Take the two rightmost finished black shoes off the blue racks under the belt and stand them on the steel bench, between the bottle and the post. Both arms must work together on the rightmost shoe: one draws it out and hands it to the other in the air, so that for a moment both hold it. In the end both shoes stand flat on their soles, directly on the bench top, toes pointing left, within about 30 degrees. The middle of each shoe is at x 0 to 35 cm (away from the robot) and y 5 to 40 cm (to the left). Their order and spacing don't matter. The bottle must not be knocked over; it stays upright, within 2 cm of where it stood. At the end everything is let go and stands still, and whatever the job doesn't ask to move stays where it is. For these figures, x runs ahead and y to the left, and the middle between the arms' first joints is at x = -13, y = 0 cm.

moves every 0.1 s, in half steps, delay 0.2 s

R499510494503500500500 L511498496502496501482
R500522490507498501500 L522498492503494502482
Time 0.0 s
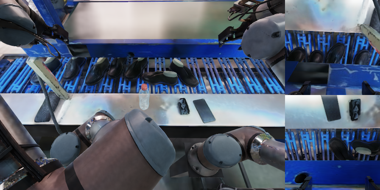C556 R592590372501589545400500503087 L410588375501588548400502499087

R499532484510498500500 L531496486503490502482
R499538482513496500500 L538494484505488504490
R499542482514496498500 L542494482506486502500
R500542480516496499500 L543494480506486502500
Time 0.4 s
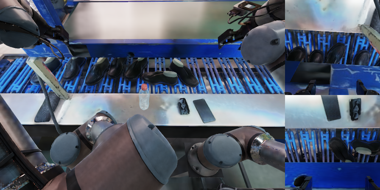C556 R592592371501588547400500502087 L412587374500587549400501497070

R500544480516496499500 L545494482506486502500
R499536484513496500500 L538494484506488502500
R500538487513496500500 L537494485503488502500
R499538492513494500500 L537494485502488501500
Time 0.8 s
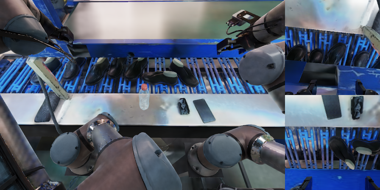C556 R592597368500585552400500501087 L417587372496586551400501491069

R499542492513492500500 L539494485502488501500
R499544494514492501500 L544494483502486501500
R499546494514492501500 L545494484502486501500
R499548494514490501500 L546494483502486501500
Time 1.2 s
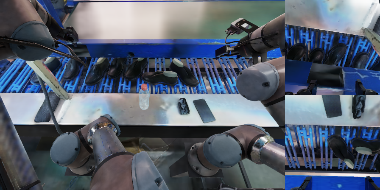C556 R592602367499582557400500498087 L423586370492586551401500485069

R499548494516490499500 L545494484502486501500
R500548497516490499500 L545494484500486500500
R499548502514488501500 L545494484500486500500
R499548504516488502500 L545494484500484500500
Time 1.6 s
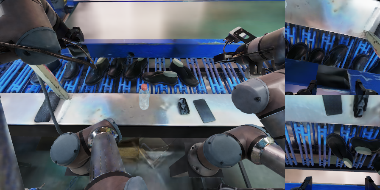C556 R591607367497579562400500495087 L427585368489585551402500480069

R498548506516488502500 L547492486500484500500
R499548507516486502500 L547490486500484500500
R499548507516486502500 L547490486500486500500
R501540506512488501500 L539492490500488500500
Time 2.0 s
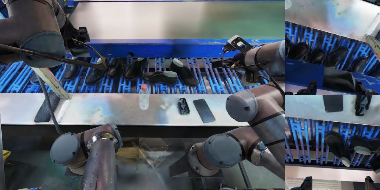C556 R591613367493575566401500490087 L433585366486586550403500474069

R499542507512488501500 L537492491500488500500
R499542512512488501500 L539494490500488500500
R499544514512486501500 L541492489498486499500
R498544516513486503500 L544492489498486499500
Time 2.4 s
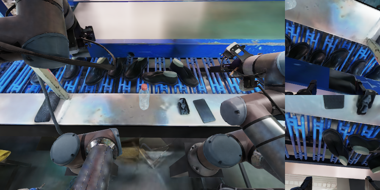C556 R591618368489570570401500484087 L438584364484586549405500469069

R499546517513486503500 L547492488497486498500
R499546517513484503500 L547492488497486498500
R500536513509488502500 L537494491498488499500
R499536514509488502500 L537494491497488500500
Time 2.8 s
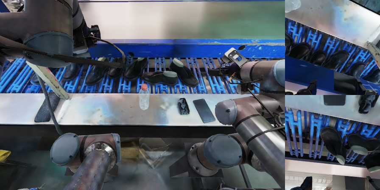C556 R591623370484566573402500479087 L443583363481586547407500463069

R498536516510488503500 L537494491496488499500
R498540519510488503500 L540494491496486499500
R497542520512486504500 L543494490496486499500
R498544522513486503500 L546494490497486498500
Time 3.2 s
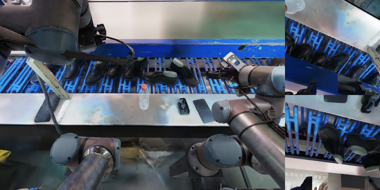C556 R591627372479563575404500474087 L448583362479587545409500459069

R498544522513486503500 L547492491497486498500
R498538519510488503500 L542494492497486498500
R497538520510488503500 L542492492495486496500
R497538520510488503500 L543494490495486496500
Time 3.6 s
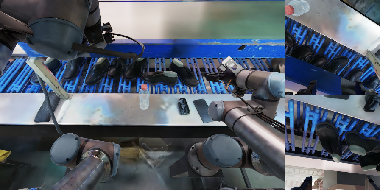C556 R590632375474559577405500468087 L453582361478588542412500453069

R497540523510488503500 L546492490494486498500
R496540525509490505500 L546492490494486498500
R496540525509490505500 L547492491494486498500
R495542526509490505500 L547492491495486496500
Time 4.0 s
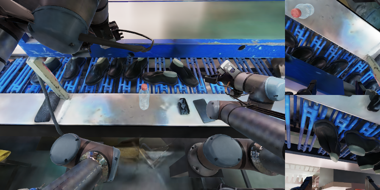C556 R590637377470555578407500464087 L458581359476589539414500448069

R495542526509490505500 L549492490495484496500
R496534522508492503500 L540494491495488496500
R496532522508492503500 L540494491495488496500
R495530526508492503500 L542494492495488496500
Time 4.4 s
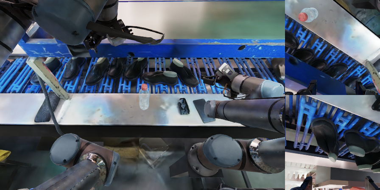C556 R589642381465551578409500459087 L465580358475590535418500443069

R495532529506492502500 L543494493495486496500
R495534532506492502500 L546494493494486495500
R494534533506492502500 L547494491494484495500
R494536533506492502500 L549492493494484495500
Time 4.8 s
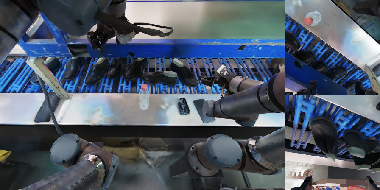C556 R589646383462549579410500457087 L469580357475591532421500439069

R494536533506492502500 L550492491494484495500
R495530529506494502500 L542494492495488496500
R495528529504494501500 L542494492495488496500
R494528531 L542494492495488496500
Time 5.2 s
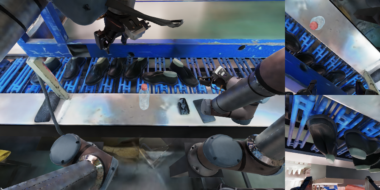C556 R588650387459547579411500454087 L474579356475593528425500434069

R494528533500494500500 L545494492495486494500
R495528536 L547494491495486494500
R492530539500494500500 L549494493495484494500
R492530539500494500500 L550494491495484494500
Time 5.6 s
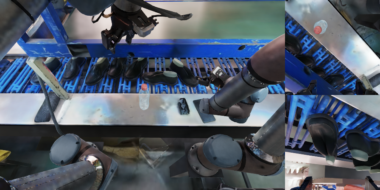C556 R588654392457545578412500452087 L480578355475594525429500429069

R492530539500492500500 L550494491493484492500
R493524532500494500500 L541494494494488495500
R493524532498494499500 L541494494495488494500
R493524532498494499500 L542494495495488494500
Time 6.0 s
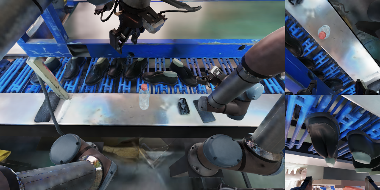C556 R587657396455546577413500450087 L485578354476595521433500425069

R493526535497494498500 L545494494495486494500
R490528538497494498500 L549494493495486494500
R492528539497494498500 L549494493495486494500
R491528541497494498500 L550494491495486494500
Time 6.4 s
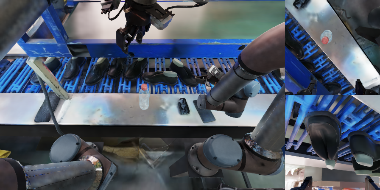C556 R586659399454546576415500448087 L490577353478596518437500422069

R491528541497494498500 L550494491495486494500
R493522532497494498500 L539494492495488494500
R493522532497494498500 L541494494495488494500
R493522532496494499500 L541494494495488494500
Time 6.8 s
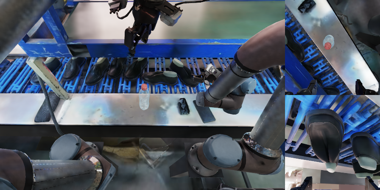C556 R585663404453548574416500446087 L496577352479597515442500419069

R492524537494494498500 L543494493495486494500
R492526539494494498500 L548494494496486492500
R491526541495494496500 L549494493496486492500
R492526539495494496500 L549494493496486492500
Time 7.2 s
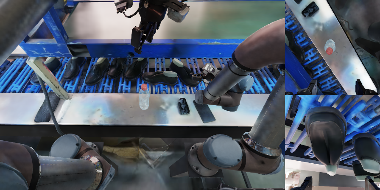C556 R585665408451549572417500444087 L500576352481597512446500416069

R492526539495494496500 L547494491496486492500
R494522533497496498500 L541494494496488495500
R495518526 L536496495496488495500
R496516522497498498500 L534496496496490495500
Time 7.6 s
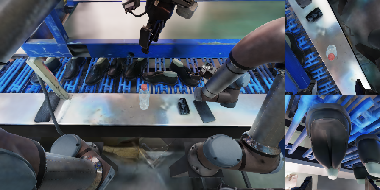C556 R584668413450551570418500442087 L506575351484598509451500413069

R495512519 L532496495496490495500
R496512518 L531496496496492495500
R498510516498498499500 L529496495496492495500
R497510513 L526496495498492496500
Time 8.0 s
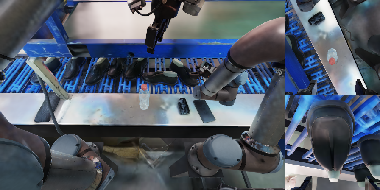C556 R583670416450553569419500441087 L510575350486599507456500410069

R497510513 L524496496498492496500
R497508510498498499500 L522498497498494496500
R497508510 L520498498498494496500
R495506509 L517498498
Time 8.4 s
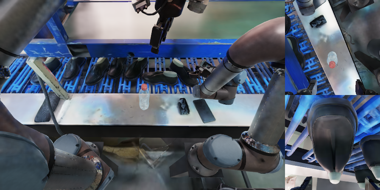C556 R583671417450553569419500441087 L513574350487599506458500409069

R497506508 L517498498
R497506508 L514498498500496497500
R499506507498498499500 L514498498
R498506506 L512498497
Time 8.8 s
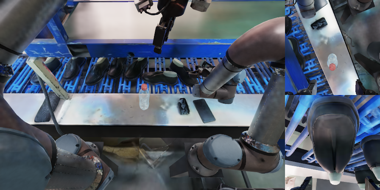C556 R583671418450553568419500441087 L515574349488599505460500408069

R498506506 L511498499500496497500
R498504506 L511498499
R498504506 L511498499
R498504506 L511498499
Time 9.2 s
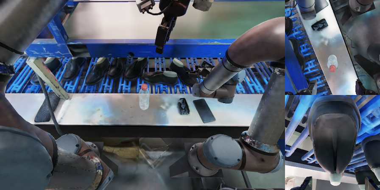C556 R583672419450554568420500440087 L516574349489599504461500408069

R498504506 L511498499500498497500
R499504504 L511500499
R498504503 L510500500498496499500
R498504503 L510500500
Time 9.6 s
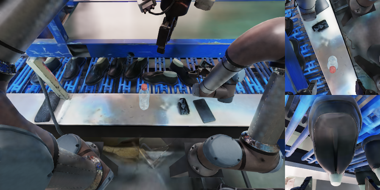C556 R583672420450554568420500440087 L517574349490599504462500407069

R498506503498498499500 L510498500
R499504504 L510498500
R499504504 L508498499
L506500499
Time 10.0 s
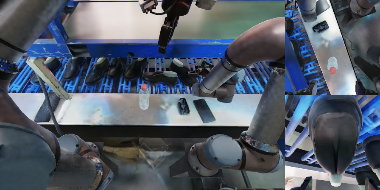C556 R582673420450554567420500440087 L518574349490599504464500407069

L504500498
hold
hold
hold
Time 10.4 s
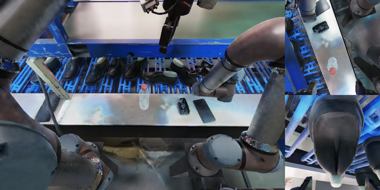C556 R582673421449555567420500440087 L519574349490599503464500407069

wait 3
R493502509
R485504519498498499500
R481506528497498498500
R476506534
R475508536495498496500
R475508539494498498500
R476508537494500498500
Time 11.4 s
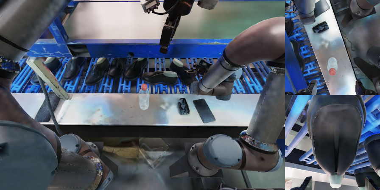C556 R580674424449556566421500439087 L519574348490599503464500407069

R476508537
R475508536
R475508536497502498500
R476510534
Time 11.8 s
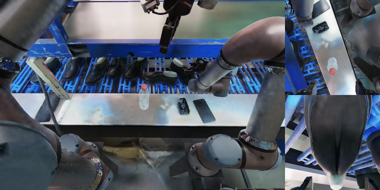C556 R577674428449557564421500438087 L519574348490599503464500407069

R477510533
R478510531
R481508528
R483506525
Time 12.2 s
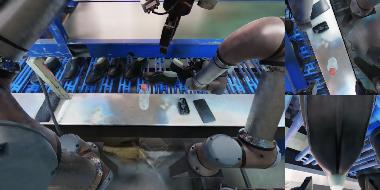C556 R574676432450559564421500439087 L519574348490599503464500407069

R483506522
R486506517
R488506516
R491504515
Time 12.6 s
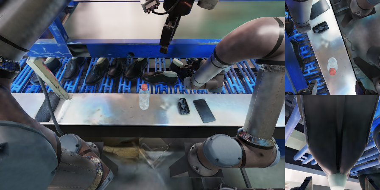C556 R572676435450559564421500439087 L519574348490599503464500407069

R492504514498502499500
R492504514
R494504511
R493504509
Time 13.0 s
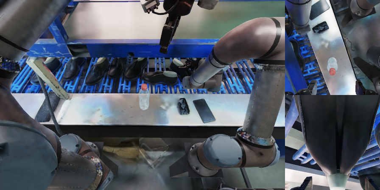C556 R570677437450559564421500439087 L519574348490599503464499407069

R494504508
R494504508500502500500
R495504509
R497502508
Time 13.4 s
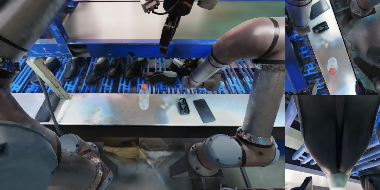C556 R569677438451559564421500439087 L519574348490599503464500407069

R497500508
R497500508
R498500506502502501500
R499500504
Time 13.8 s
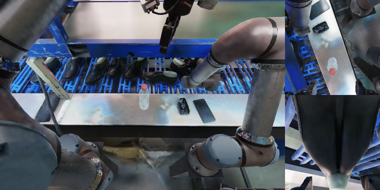C556 R569678439451559564420500440087 L519574348490599503464500407069

hold
R499500502502502501460
R500500500500502500460
R500500500500500500460
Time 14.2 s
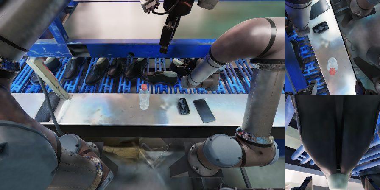C556 R568678439451559564420500440087 L519574348490599503464500407069

hold
R500500500500500500460
R500500500500500500460
R500500500500500500460
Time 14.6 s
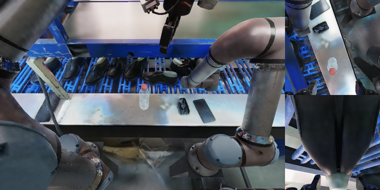C556 R568678440452559565420500440055 L519574348490599503464500407069

R500500500500500500460
R500502500500500500460
R498502499500500500460
R498502499500500500460
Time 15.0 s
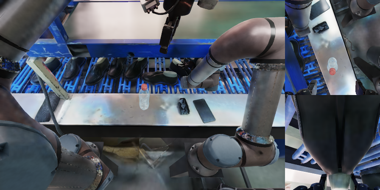C556 R568678440452559565420500440041 L519574348490599503464500407069

R498502499500500500460
hold
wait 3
R498500499
R498498499
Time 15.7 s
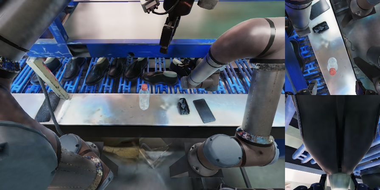C556 R568678440452558565420500440041 L519574348490599503464500407069

R498498499
R498496499
R498494499
R498492499
R500492500
R500490500
R500488500
R500488500
R502488501
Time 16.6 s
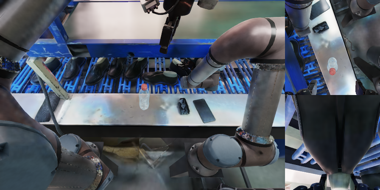C556 R568678439452559565420500440041 L519574348490599503464500407069

R502488501
R500490503
R500490503
R502494501500500500463
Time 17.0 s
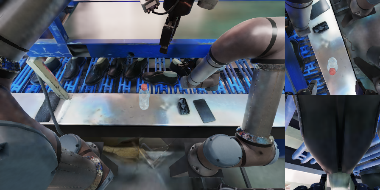C556 R568677439452559565420500440039 L519574348490599503464500407069

R502496501500500500463
R502498501500500500463
hold
hold
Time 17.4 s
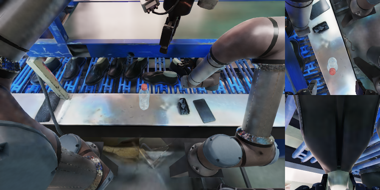C556 R568676439452559565420500440037 L519574348490599503464500407069

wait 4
R506492495505502504490
R512482491508504506490
R518474486513506510490
R522470482514508511490
R523466480516510512490
R521470483516508512490
